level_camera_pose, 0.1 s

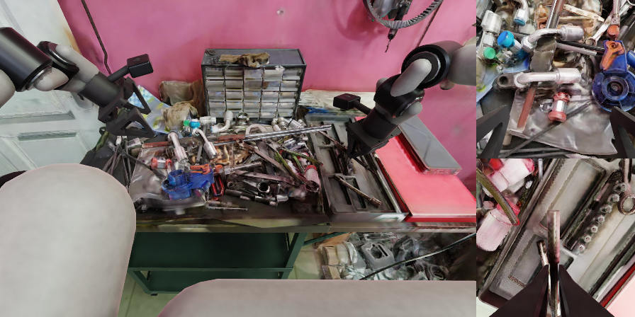R 278 392 407, -11 98 18, 87 1 50, 9. L -203 317 430, 54 82 19, 34 0 -94, 89. Base. Camera 505, 0 71 70, 100 0 0
R569598352489598518587501550009 L449579358554582519534500406089 B500500500

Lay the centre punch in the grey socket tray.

R576600354491598519591500542000 L449579358554582519534500406086
